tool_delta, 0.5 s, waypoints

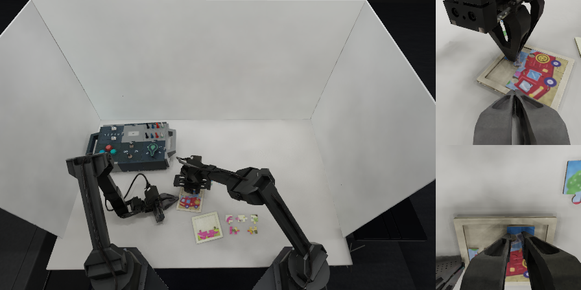R -87 1001 433, 1 100 -2, 99 -1 -11, 9. L -162 1004 404, 85 37 38, 41 0 -91, 0. Camera 1018, 1 83 56, 100 -2 0

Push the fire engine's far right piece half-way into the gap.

R504502494501501500536 L488505502498495498500
